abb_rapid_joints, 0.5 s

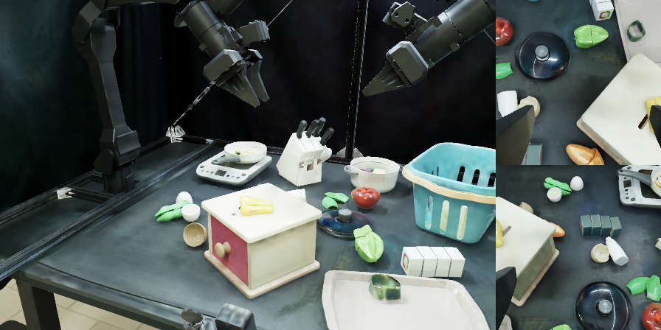R joints 1 72 81 -49 -1 0, 10 -106 301, 1 75 -66, 100 -2 -1, 86. L joints -10 82 88 -57 -5 -14, -25 91 271, 2 -63 -78, -99 -14 9, 70. Camera -718 -186 426, 86 37 -36, 39 -92 0
T_ROB_R: MoveAbsJ [0.9,72.3,80.6,-49.4,-0.9,-0.1], vmax, fine, tool0;
T_ROB_R: g_MoveTo 86.0;
T_ROB_L: MoveAbsJ [-9.8,82.1,87.8,-57.1,-4.9,-14.4], vmax, fine, tool0;
T_ROB_L: g_MoveTo 70.2;

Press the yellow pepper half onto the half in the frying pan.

T_ROB_L: MoveAbsJ [-21.0,118.8,126.4,-86.9,-1.1,-41.6], vmax, fine, tool0;
T_ROB_L: g_MoveTo 69.5;
